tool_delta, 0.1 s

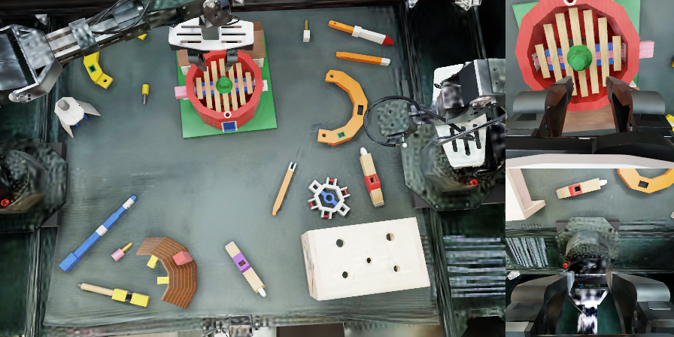R 334 649 211, 28 96 3, -5 -1 100, 38. L -72 758 389, -1 100 -1, -100 -1 -1, 36. Camera 901, 0 97 23, 100 0 0

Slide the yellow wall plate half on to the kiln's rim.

R499498514501485499501 L466529492501499513502
